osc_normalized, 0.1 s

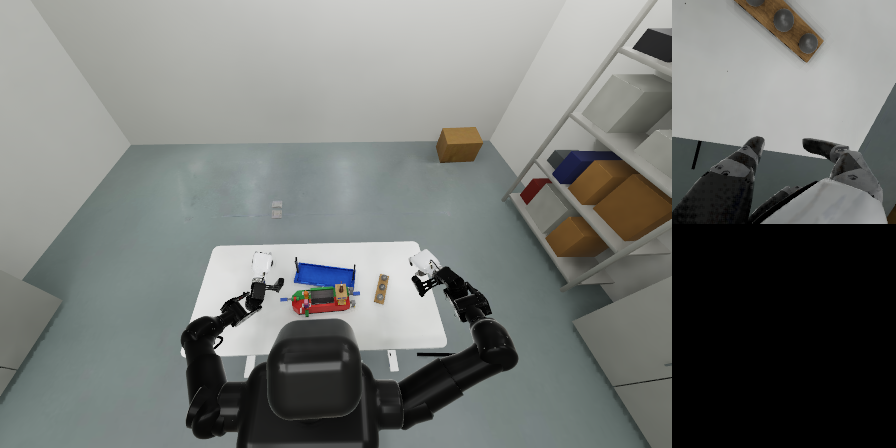R 473 -406 190, 20 7 -98, 92 32 21, 31, tips -1 123 194, 0 173 211, -15 121 160, -37 126 155, -59 132 151. L 593 247 75, 61 5 -79, 79 -19 59, 33, tips 6 102 200, 7 169 213, 18 115 159, 40 119 155, 62 123 151. Camera -51 -45 1141, 63 -3 -77, -3 -100 2

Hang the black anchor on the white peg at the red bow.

[0.000, 0.000, 0.000, 0.000, 0.000, 0.000, 0.24, 0.000, 0.000, 0.000, 0.000, 0.000, 0.000, 0.000, 0.000, 0.000, 0.000, 0.000, 0.000, 0.000, 0.000, 0.000, 0.000, 0.000, 0.000, 0.000, 0.000, 0.000, 0.35, 0.000, 0.000, 0.000, 0.000, 0.000, 0.000, 0.000, 0.000, 0.000, 0.000, 0.000, 0.000, 0.000, 0.000, 0.000]
